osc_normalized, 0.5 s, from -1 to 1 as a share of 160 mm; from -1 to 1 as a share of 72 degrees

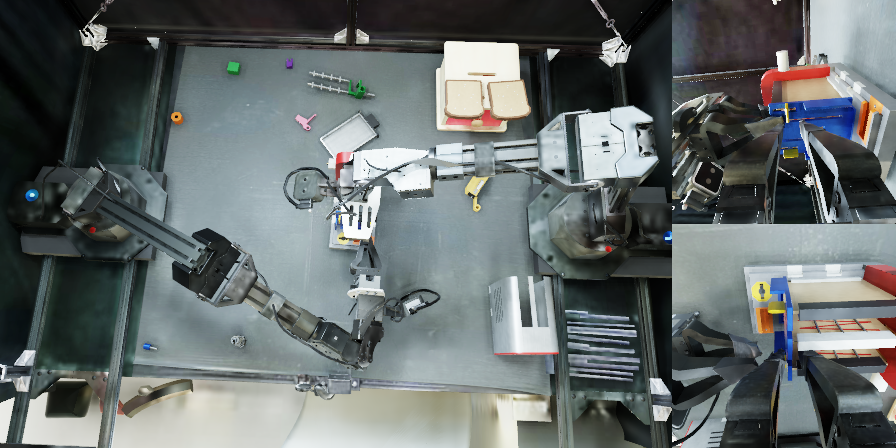R -7 -33 114, -1 -1 -100, 100 -6 -1, 11. L -48 -41 97, 100 -7 0, 0 5 -100, 13. Camera -277 1 1035, 26 2 -97, 4 -100 -1

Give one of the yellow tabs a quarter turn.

[0.006, -0.002, 0.190, -0.001, -0.002, -0.004, 0.68, -0.013, -0.003, 0.014, 0.000, 0.002, -0.001, 0.55]
